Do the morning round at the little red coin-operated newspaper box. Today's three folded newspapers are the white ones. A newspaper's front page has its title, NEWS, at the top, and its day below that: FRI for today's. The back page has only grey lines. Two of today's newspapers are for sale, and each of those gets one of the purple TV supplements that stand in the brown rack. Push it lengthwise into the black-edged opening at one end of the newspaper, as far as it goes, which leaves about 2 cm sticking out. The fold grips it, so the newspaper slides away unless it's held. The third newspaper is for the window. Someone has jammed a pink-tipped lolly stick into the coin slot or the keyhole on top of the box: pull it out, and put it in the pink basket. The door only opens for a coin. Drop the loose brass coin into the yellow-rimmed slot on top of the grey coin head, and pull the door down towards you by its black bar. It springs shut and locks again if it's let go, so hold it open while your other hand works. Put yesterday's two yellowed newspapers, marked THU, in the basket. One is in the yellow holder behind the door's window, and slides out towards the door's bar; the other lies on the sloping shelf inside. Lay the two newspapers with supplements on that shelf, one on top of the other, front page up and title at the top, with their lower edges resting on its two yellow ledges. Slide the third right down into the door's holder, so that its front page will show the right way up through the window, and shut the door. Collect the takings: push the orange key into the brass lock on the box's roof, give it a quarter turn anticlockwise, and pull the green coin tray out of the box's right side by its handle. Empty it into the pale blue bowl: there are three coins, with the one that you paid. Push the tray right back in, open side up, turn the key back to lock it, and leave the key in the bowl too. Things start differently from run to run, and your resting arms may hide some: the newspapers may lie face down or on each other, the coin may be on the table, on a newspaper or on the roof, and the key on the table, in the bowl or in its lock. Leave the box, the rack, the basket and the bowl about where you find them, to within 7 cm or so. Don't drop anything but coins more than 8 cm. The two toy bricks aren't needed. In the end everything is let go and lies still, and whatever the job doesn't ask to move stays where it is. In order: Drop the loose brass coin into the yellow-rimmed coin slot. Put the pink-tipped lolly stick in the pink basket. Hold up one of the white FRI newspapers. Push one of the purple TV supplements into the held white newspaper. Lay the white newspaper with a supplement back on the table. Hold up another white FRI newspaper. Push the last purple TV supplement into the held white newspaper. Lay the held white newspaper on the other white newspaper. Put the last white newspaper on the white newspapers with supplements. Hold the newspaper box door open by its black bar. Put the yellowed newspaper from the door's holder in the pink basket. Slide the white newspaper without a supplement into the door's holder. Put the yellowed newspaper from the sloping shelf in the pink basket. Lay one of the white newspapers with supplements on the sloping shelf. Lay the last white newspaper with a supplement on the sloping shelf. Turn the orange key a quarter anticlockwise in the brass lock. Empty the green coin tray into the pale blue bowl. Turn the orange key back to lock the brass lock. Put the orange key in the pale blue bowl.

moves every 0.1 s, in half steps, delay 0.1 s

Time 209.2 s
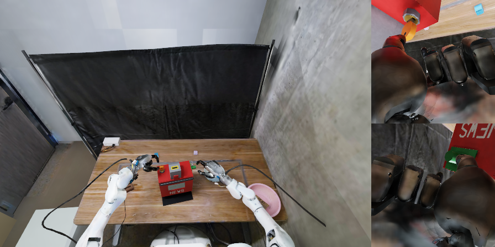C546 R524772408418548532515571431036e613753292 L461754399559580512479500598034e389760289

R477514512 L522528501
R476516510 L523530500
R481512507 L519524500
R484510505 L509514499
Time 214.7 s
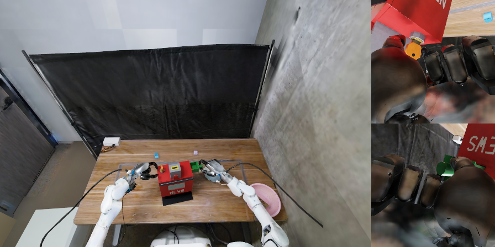C546 R530777413418548531515571431017e610754298 L457760392569571514480500598034e393767272

R573498521
R573498521
R572498520
R572498520
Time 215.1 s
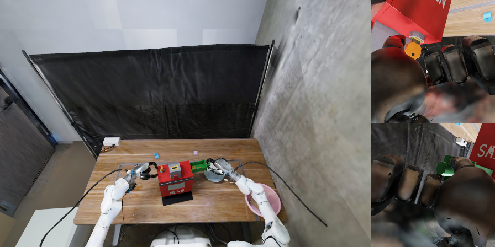C546 R544777416418548531516571431017e611751301 L457760392569571514479500598034e392767272

R571496521
R544496515
R539494514
R539492511
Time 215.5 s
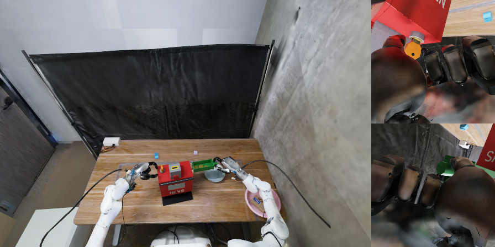C546 R555778419418549531516570431017e610749307 L457760392569571514479500598034e392767272

R544492515
R526490512
R521488511
R519488508
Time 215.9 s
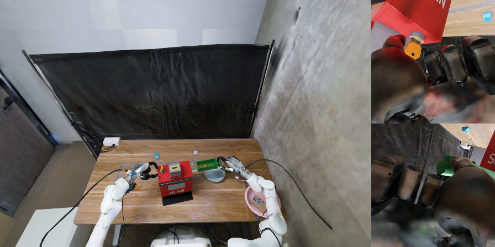C546 R561778420419549531516570431017e609747311 L457760392569571514479500598034e392767272

R521486508
R519484508
R516484507
R514484508
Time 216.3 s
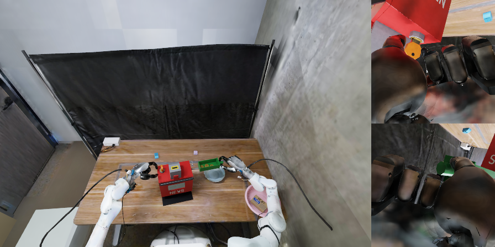C546 R565778421419550531516570430017e608746314 L457760392569571514479500598034e392767272

R514484508
R511484507
R506484506
R502486503e499488510
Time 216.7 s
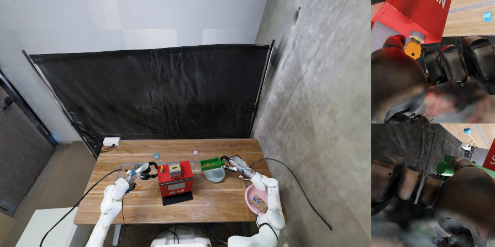C546 R567777422419550531516570430017e607745316 L457760392569571514479500598034e392767272

R499488503e501490509
R501492502
R499490503
R500486504
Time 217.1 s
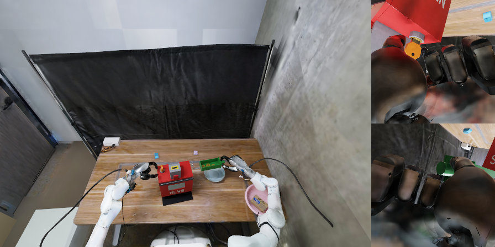C546 R567777422419550531516570430017e607744317 L457760392569571514479500598034e392767272

R502488503
R501492502
hold
hold
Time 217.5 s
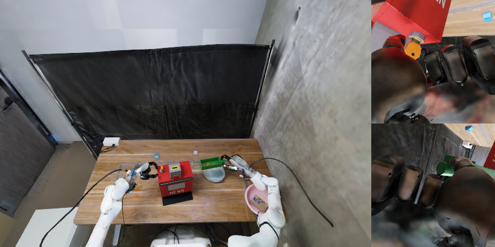C546 R568775422418548531515571431017e607744316 L457760392569571514479500598034e392767272

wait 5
R511512498495508503490
R524522497490518506490
R519544484484526505490
R503556475480530505490
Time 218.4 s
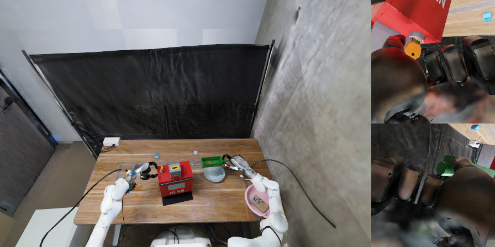C546 R572777424421546540503568426017e612745306 L457760392569571514479500598034e392767272

R489562462478530506490
R484564461478528506490
R485558463481528507490
R488552468481530507490
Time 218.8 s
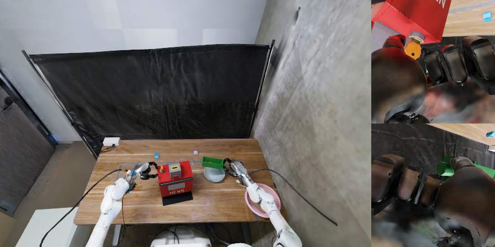C546 R572786420428548550483558420017e619745289 L457760392569571514479500598034e392767272

R490548471481530507490
R487546470481530507490e501514448
R488544472482530509490e494530450
R490540476483532510490
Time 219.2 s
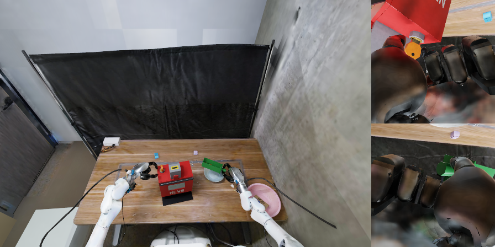C546 R572796416439552559461545420017e621744280 L457760392569571514479500598034e392767272

R493538481485532509490
R490534480485532509490
R490534480485532509490
R487534482485530509490
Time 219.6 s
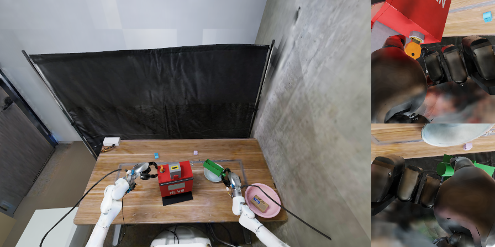C546 R572805412451557566440533427017e617752274 L457760392569571514479500598034e392767272

R487532487485530509490
R489524490486526508490
R490512495492518507490
R492508498490514511490
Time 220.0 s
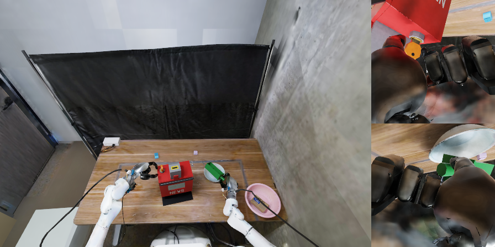C546 R572813408461562568424520438017e611761273 L457760392569571514479500598034e392767272

R495508499486512515490
R498502501488508514490
R502492508487504522490
R502492508484500528490
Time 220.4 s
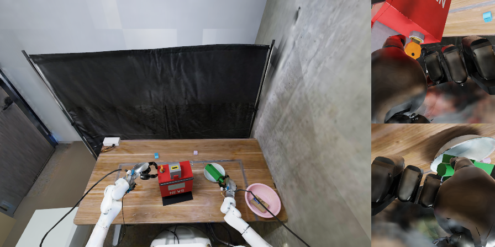C546 R570817407458565563419504442017e608765274 L457760392569571514479500598034e392767272

R508488509482500529490
R512490509482500529490
R515492510481500527490
R514490512482500529490
